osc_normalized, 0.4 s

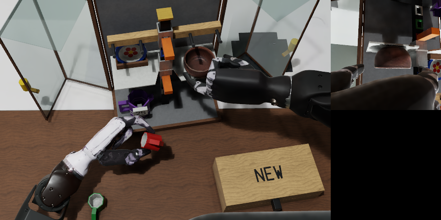R 539 -29 205, 79 36 -50, -42 91 -1, 80, tips -25 74 167, -26 170 168, -36 102 114, -47 103 106, -63 105 95. L 417 89 113, -15 -98 -13, 85 -19 50, 30, tips 15 104 154, 13 160 153, 27 113 100, 43 111 100, 65 111 101. Camera 97 54 858, 46 0 -89, 1 -100 0

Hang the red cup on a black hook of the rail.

[0.000, 0.000, 0.000, 0.000, 0.000, 0.000, -0.92, 0.000, 0.000, 0.000, 0.000, 0.000, 0.000, 0.000, 0.000, 0.000, 0.000, 0.000, 0.000, 0.000, 0.000, 0.000, 0.141, 0.149, 0.308, -0.345, 0.264, 0.149, 0.65, 0.000, 0.000, 0.000, 0.000, 0.000, 0.000, 0.000, 0.000, 0.000, 0.000, 0.000, 0.000, 0.000, 0.000, 0.000]
